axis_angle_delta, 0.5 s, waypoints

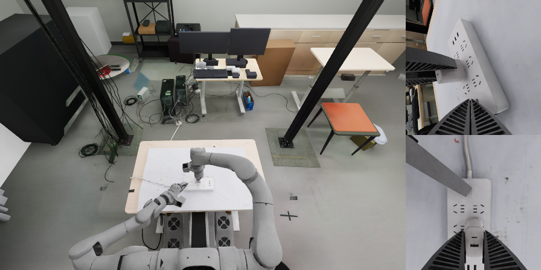R 511 4 69, 1 0 -100, 100 0 1, 31. L 491 87 51, 67 -47 -57, -47 33 -82, 0. Camera -43 -5 1260, 62 -2 -78, -2 -100 1

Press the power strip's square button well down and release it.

right position: 0.0 0.1 -0.7; rotation: 0.59 -0.02 0.80 0.1; gripper: 0.0
left position: 0.0 0.0 0.0; rotation: -0.80 0.51 -0.33 0.1; gripper: 0.0
